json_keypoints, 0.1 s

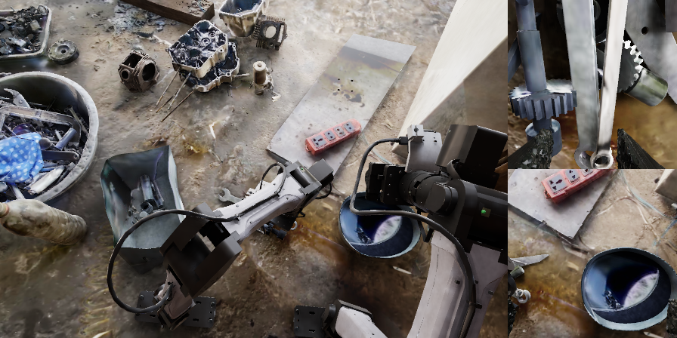R 280 -243 324, 51 1 -86, 1 -100 0, 94. L 251 -54 64, -4 5 -100, 89 -45 -6, 41. Camera 48 15 865, 39 2 -92, 8 -100 1
{"right": {"points": [219.5, -244.1, 427.7, 279.6, -185.9, 324.5, 280.9, -299.9, 324.0]}, "left": {"points": [256.0, -59.1, 184.1, 278.1, -67.3, 62.6, 223.5, -39.9, 66.2]}}

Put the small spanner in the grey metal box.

{"left": {"points": [261.4, -65.1, 170.6, 287.2, -77.0, 50.2, 233.7, -49.7, 51.0]}}
